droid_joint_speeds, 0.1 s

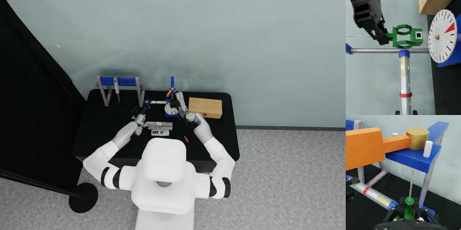R joints 39 22 -48 -84 44 25 -10, 614 15 196, 79 52 -31, 55 -83 0, 16. L joints -28 41 51 -86 37 17 9, 601 175 153, 95 -29 -10, -11 0 -99, 24. Camera -157 -39 1333, 49 3 -87, 8 -100 1

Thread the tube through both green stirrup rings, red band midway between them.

[0.00, 0.00, 0.00, 0.00, 0.00, 0.00, 0.00, 0.97, -0.03, -0.03, 0.02, 0.03, 0.02, -0.01, -0.02, 0.93]
